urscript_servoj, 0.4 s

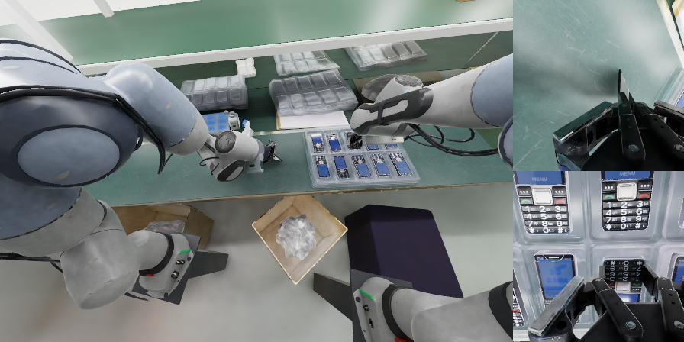R joints 11 29 -5 -117 4 149 -9, 611 -330 43, 6 0 -100, -20 98 -1, 50. L joints -36 22 3 -145 9 202 82, 477 54 65, 45 -33 -83, 68 -47 56, 3. Camera 57 -7 714, 45 16 -88, 19 -98 -8
servoj([0.1875, 0.4980, -0.0871, -2.0337, 0.0737, 2.5954, -0.1511]) # right
rq_move(111) # right
servoj([-0.6359, 0.3815, 0.0571, -2.5332, 0.1607, 3.5199, 1.4361]) # left
rq_move(248) # left

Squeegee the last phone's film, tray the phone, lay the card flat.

servoj([0.1883, 0.4969, -0.0881, -2.0299, 0.0723, 2.5807, -0.1499]) # right
rq_move(67) # right
servoj([-0.6551, 0.3843, 0.0699, -2.5376, 0.1416, 3.5332, 1.4481]) # left
rq_move(132) # left
